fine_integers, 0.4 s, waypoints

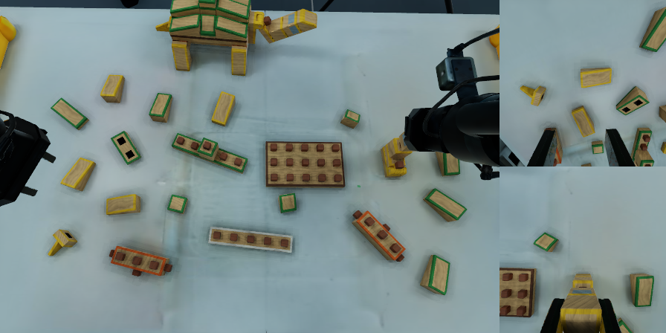R 373 -297 135, 40 2 -92, 3 -100 -1, 31. L 279 333 152, 0 0 -100, 94 -34 0, 47. Camera 154 0 623, 29 0 -96, 2 -100 1
37259,-29717,13511,-30618,-506,-6364,3096,27920,33253,15227,25725,18013,16,4698

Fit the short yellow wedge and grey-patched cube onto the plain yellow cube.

37299,-29722,13192,-30384,-507,-7152,0,27886,33294,15200,25729,18023,26,4780
